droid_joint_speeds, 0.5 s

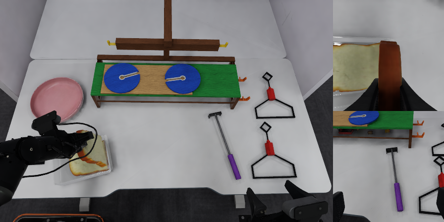R joints -1 -2 -29 12 67 -7, 96 -266 243, 84 18 -51, 17 -98 -7, 100. L joints 1 64 -41 -18 49 -11, 243 249 183, 38 -23 -89, 24 -91 34, 15. Camera 13 6 849, 45 -2 -89, -1 -100 2

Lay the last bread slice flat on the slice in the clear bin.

[0.23, 0.67, 0.26, -0.15, -0.36, 0.03, 0.58, 0.12, 0.07, 0.25, -0.25, -0.27, 0.35, 0.86]
